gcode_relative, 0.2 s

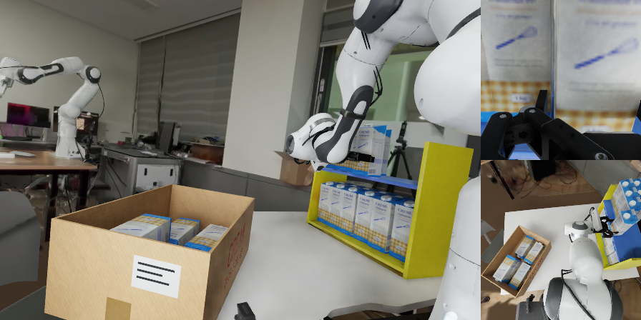R 644 -368 355, 8 -100 -5, -100 -9 1, 87. Camera -176 382 359, 96 -29 -7, -28 -95 12

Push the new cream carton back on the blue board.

G91 G1 X-0.5 Y16.4 Z-1.7 A1.9 B0.2 C0.0 S87.8
